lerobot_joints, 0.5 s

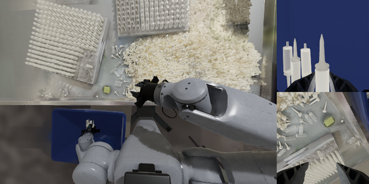R joints -130 42 147 -130 -28 -33 9, 287 54 282, 10 70 -70, -74 53 42, 35. L joints 163 -87 -133 -113 12 31 -31, -69 491 -129, 10 32 -94, -6 -95 -32, 17. Camera 293 1 713, -5 8 -100, -1 -100 -7
{"right_j1.pos": -130.0, "right_j2.pos": 41.9, "right_j3.pos": 147.2, "right_j4.pos": -129.9, "right_j5.pos": -28.1, "right_j6.pos": -32.6, "right_j7.pos": 8.8, "right_grip.pos": 43, "left_j1.pos": 162.7, "left_j2.pos": -86.8, "left_j3.pos": -132.8, "left_j4.pos": -113.3, "left_j5.pos": 11.6, "left_j6.pos": 30.6, "left_j7.pos": -30.7, "left_grip.pos": 21}

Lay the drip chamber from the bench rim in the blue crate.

{"right_j1.pos": -130.0, "right_j2.pos": 41.9, "right_j3.pos": 147.2, "right_j4.pos": -129.9, "right_j5.pos": -28.1, "right_j6.pos": -32.6, "right_j7.pos": 8.8, "right_grip.pos": 44, "left_j1.pos": 161.1, "left_j2.pos": -85.7, "left_j3.pos": -131.9, "left_j4.pos": -110.6, "left_j5.pos": 11.9, "left_j6.pos": 29.6, "left_j7.pos": -29.5, "left_grip.pos": 0}
